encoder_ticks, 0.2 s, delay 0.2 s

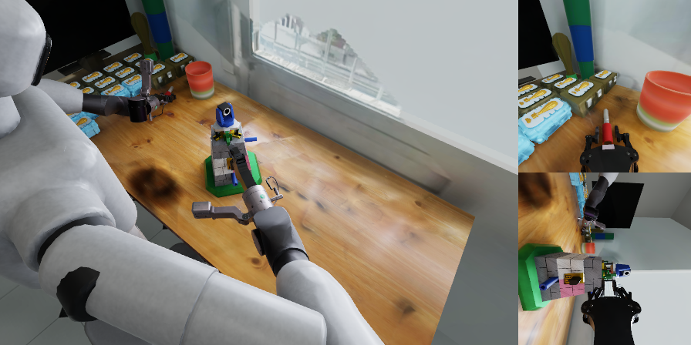R joints 80 67 -126 -112 -33 -8 -43, 359 -58 201, 39 92 5, -3 -4 100, 18. L joints -22 62 57 -84 -85 -17 50, 500 531 14, 72 55 -41, 61 -79 0, 39. Camera 49 -447 735, 45 43 -78, 69 -73 0
2956,2806,615,771,1673,1959,1557,18,1795,2754,2697,1092,1080,1851,2612,39

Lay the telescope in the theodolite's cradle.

2956,2806,615,771,1673,1959,1557,18,1799,2756,2699,1086,1088,1844,2614,0
